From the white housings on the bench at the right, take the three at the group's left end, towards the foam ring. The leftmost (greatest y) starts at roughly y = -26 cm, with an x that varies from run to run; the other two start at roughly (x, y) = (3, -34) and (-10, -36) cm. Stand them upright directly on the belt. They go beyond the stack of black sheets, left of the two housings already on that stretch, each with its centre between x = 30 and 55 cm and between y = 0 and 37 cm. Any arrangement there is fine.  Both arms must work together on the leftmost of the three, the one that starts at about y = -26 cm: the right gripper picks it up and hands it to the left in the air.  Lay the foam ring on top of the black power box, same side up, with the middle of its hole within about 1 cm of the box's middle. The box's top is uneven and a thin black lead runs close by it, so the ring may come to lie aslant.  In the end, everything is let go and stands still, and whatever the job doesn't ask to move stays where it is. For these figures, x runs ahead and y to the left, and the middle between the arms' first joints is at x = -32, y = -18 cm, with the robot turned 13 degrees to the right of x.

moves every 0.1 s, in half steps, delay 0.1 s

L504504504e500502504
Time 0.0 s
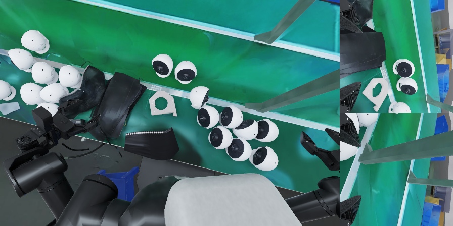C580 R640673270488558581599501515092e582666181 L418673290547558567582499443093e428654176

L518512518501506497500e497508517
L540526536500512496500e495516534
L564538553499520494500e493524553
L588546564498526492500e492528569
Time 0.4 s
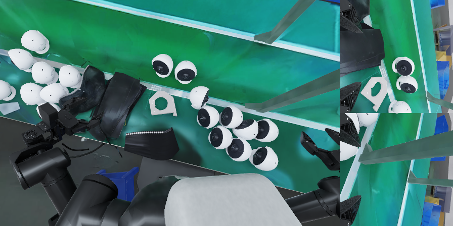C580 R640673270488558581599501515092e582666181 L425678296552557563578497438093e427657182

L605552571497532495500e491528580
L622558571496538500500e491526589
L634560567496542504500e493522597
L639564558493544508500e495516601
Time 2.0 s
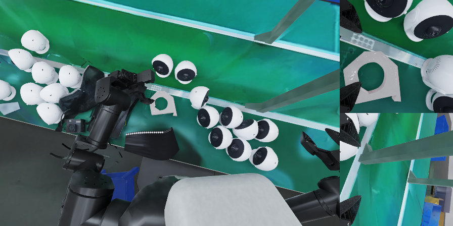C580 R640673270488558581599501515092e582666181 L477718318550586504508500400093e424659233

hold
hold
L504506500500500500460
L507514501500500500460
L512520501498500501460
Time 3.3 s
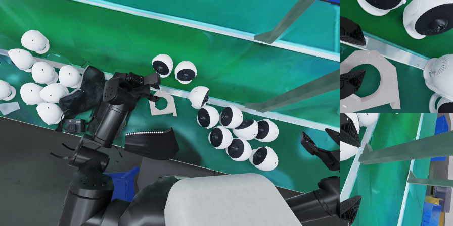C580 R640673270488558581599501515092e582666181 L483728319550587503507500400048e428661234

L512516501
L507508501500500500464
L504502500499502498464
L501500502500500500472
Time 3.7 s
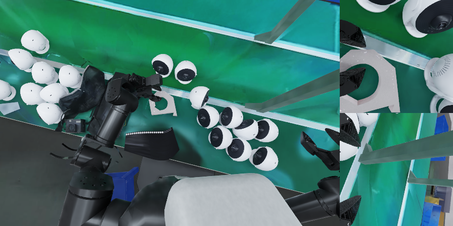C580 R640673270488558581599501515092e582666181 L484730319550587503506500400032e429661235

L499500503500500500489
L501500502500500500490
L501500502500500500490
L501500502500500500491
L498482501
L496464502
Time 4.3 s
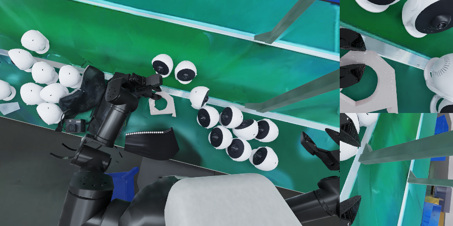C580 R640673270488558581599501515092e582666181 L484730319550587503506500400022e429661235

L484438504
L472422503
L462420504
L455426504
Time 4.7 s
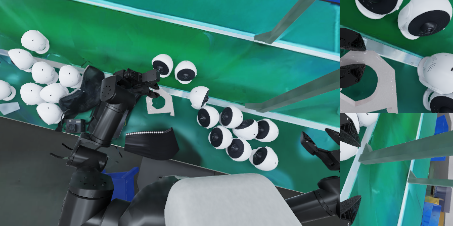C580 R640673270488558581599501515092e582666181 L480716318550587502505500400022e425659235

L462446504
L469464504e462478505
L484484499e470482504
L489496501
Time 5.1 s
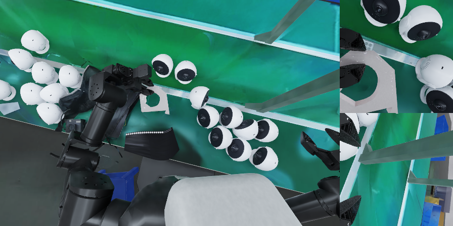C580 R640673270488558581599501515092e582666181 L475708319550586503506500400022e420656235

hold
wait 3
Le500500500
L505500502503498496490e500502496
L511502504504496494490e500504491
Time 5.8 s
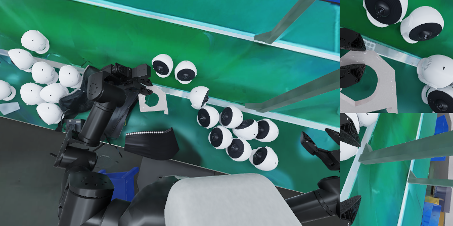C580 R640673270488558581599501515092e582666181 L475708319550586503506500400022e418656235

L513502504506496490490e500504487
L521500507509496487490e499506480
L524500508511492486490e497506477
L525496510512490483490e497506472
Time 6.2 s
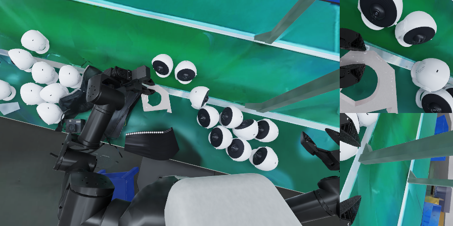C580 R640673270488558581599501515092e582666181 L478708320556582510510505401022e418656232

L525492510513488480490e497508468
L525488514513484478490e497508463
L523484515514482475490e497506459
L518478518516478474490e496506455
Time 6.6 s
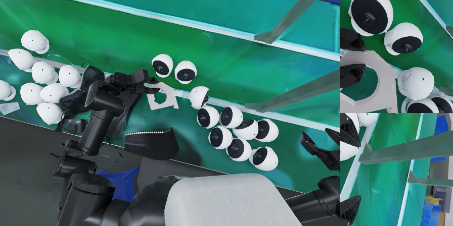C580 R640673270488558581599501515092e582666181 L484706324566571524521512403022e417657226

L508474521516474474490e494504452
L500468522515470472490e495502449
L486462525514464470490e496500446
L470460526514460470490e494498443
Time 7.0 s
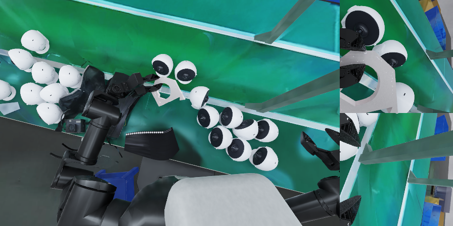C580 R640673270488558581599501515092e582666181 L486699329572553545543517411022e416658216

L453460526513456471490e494496443
L434460524508452471490e494492443
L417462521506448472490e493490441
L399466517504446473490e495486440
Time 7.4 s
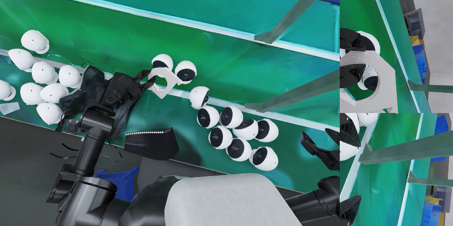C580 R640673270488558581599501515092e582666181 L475690335561534572573511432022e415657205

L383474507503444474490e495484440
L366482500499440476490e495480440
L354494486496438478490e495478440
L345502472493436481490e494476443
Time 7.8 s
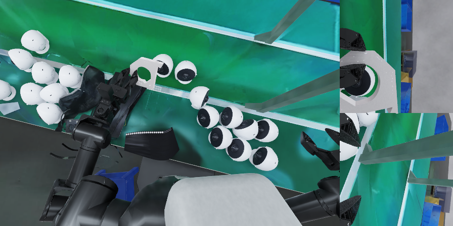C580 R640673270488558581599501515092e582666181 L451685337531524592595495469022e413654194

L340512457490436480490e494472443
L342518443487438482490e495470445
L341526427483438484490e496468448
L347526413484438486490e496468451
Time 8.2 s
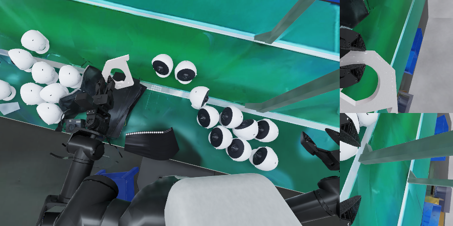C580 R640673270488558581599501515092e582666181 L415689325486533593596480521022e412647182

L356530400482440487490e496466453
L371536390479444488490e497466454
L384532384479448490490e497466459
L398528381479450490490e497466463
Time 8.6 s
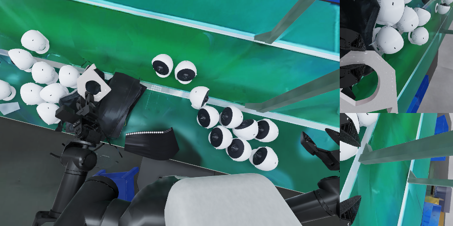C580 R640673270488558581599501515092e582666181 L391696307457546578579478557022e411642174

L411528379478452491490e497466468
L427522385479458493490e499470471
L438518390480462492490e500470473
L449512398481466494490e499472476
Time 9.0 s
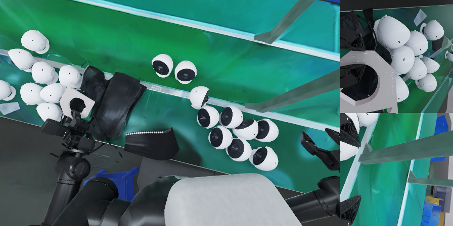C580 R640673270488558581599501515092e582666181 L373703280439562549552485584022e411635167

L459508409484470495490e499476480
L471506423487474496490e501480484
L478502437489480496490e500484487
L485500456492486497490e500488491
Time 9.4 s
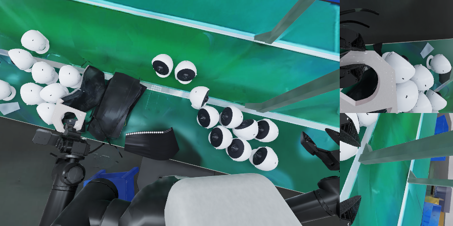C580 R640673270488558581599501515092e582666181 L367705265434569531537493593022e411631164

L489498474496492500490e501492493
L494498492e501496497
L496498497
L496498497
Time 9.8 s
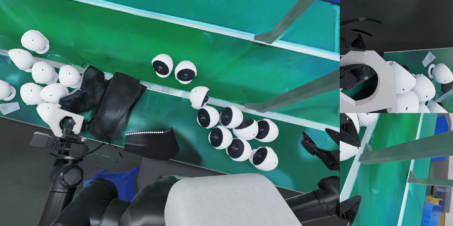C580 R640673270488558581599501515092e582666181 L366705260434570526532495595022e411630163

L496498497
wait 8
R500500500499498498500e502500499
R499500503499494494500e504498496
R500502504498488487500e511496490
R496504506496484484500e514494484
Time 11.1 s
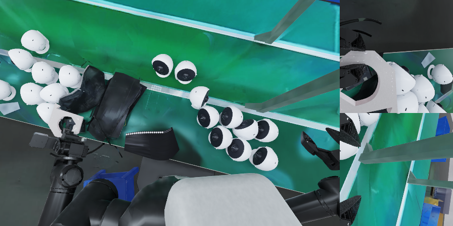C580 R640672271487558580598497518092e583666180 L366705260433570526532495595022e411629163

R495506507496478479500e519492479
R491506509496472475500e521490476
R489508510497468472500e525488474
R483508511498466470500e528486471
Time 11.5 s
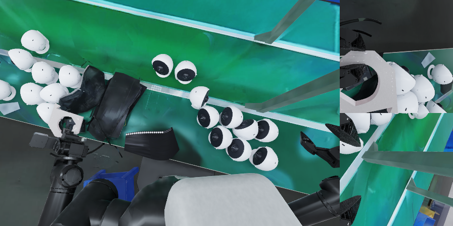C580 R639673273484562577592482534092e587665176 L366705260433570526532495595022e411629163

R478510509500462469500e530484470
R470510508500458469500e533482468
R467512505500458469500e536480469
R460512504503456470500e534478470
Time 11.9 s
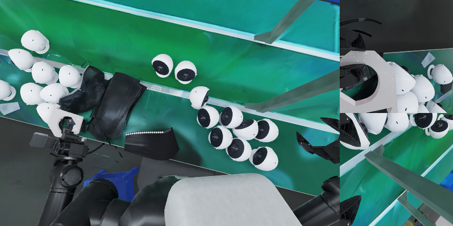C580 R634673275478566572572461558092e593661171 L366705260433570526532495595022e411629163

R454514498504454473500e534476470
R450514494505454475500e535474471
R447514488506454477500e534474474
R445512485506456481500e533474477
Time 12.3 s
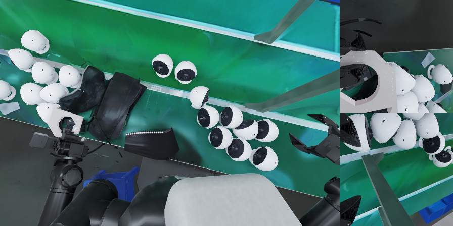C580 R624674275468568566540446574092e600656165 L366705260433570526532495595022e411629163

R447512479505458484500e531472478
R450512476506460486500e529474481
R454510474508464489500e525476483
R458508474507468492500e521478485
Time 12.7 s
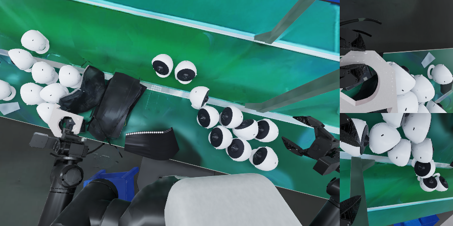C580 R613675271457568559510438578092e606651161 L366705260433570526532495595022e411629163

R462508474506474495500e518480487
R470506477504478496500e513484491
R479506481503484496500e510488493
R487504488502492499500e507492496
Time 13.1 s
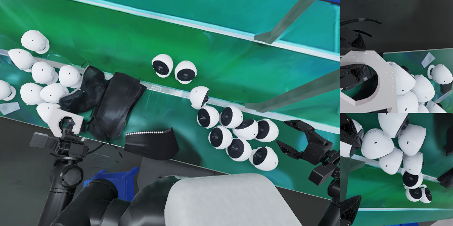C580 R606676267450568554492434575092e609648159 L366705260433570526532495595022e411629163

R495502494e503496496
R498502496
hold
hold
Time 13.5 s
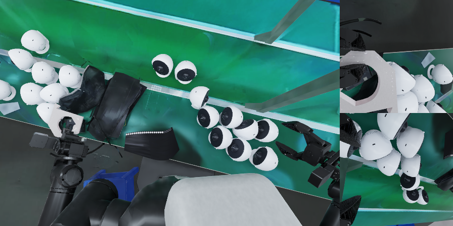C580 R605676266449567553491434575092e610647159 L366705260433570526532495595022e411629163

hold
R495500503500498500500e504500504
R483500511500494500500e506502513
R464498522503488501500e507506523
R446494531504482500500e511508535
R431492537504478500500e513510545
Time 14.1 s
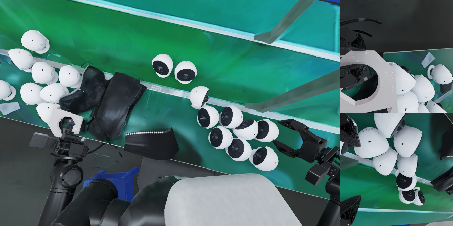C580 R600676268446567551487433574092e611648162 L366705260433570526532495595022e411629163

R418490541506472499500e516510555
R407488542507468496500e519508564
R399488539506464495500e520504571
R393488531507460492500e522500576
